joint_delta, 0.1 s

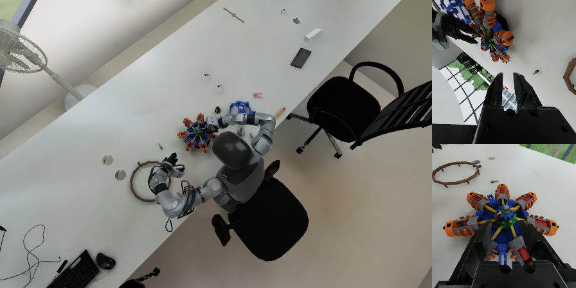R joints -39 -54 38 -12 48 22 17, 309 -59 91, 51 70 -50, 81 -59 -1, 47. L joints -118 96 -125 -3 47 -38 18, 285 169 151, 42 -63 -65, 11 75 -66, 17. Camera -76 196 1235, 23 -20 -95, -68 -74 -1

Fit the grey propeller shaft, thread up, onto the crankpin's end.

R497499498503502496504501 L500500500500500500500501
